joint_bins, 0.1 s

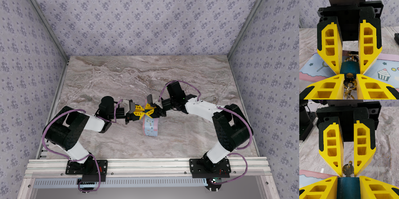R joints 32 93 51 -6 -55 -42, 245 3 144, -10 90 -43, 99 11 -1, 24. L joints -26 94 23 58 57 13, 242 30 141, 11 -99 -13, -99 -11 -3, 14. Camera -160 -1 958, 50 -1 -86, -1 -100 0

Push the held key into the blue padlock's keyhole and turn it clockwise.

128 128 128 128 128 128 36 129 128 128 128 128 138 0
